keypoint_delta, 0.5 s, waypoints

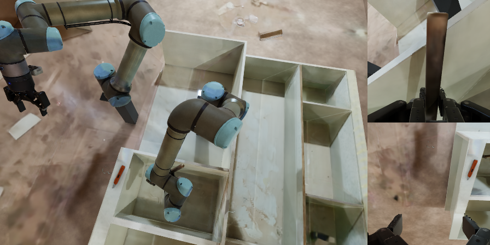R -585 704 328, -11 87 -48, 98 2 -20, 87. L -76 1205 175, -8 70 71, 74 52 -43, 21. Camera 1586, 0 93 38, 100 0 0

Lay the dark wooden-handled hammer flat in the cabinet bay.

R500500500496500501504500499 L500555465463508485501526474
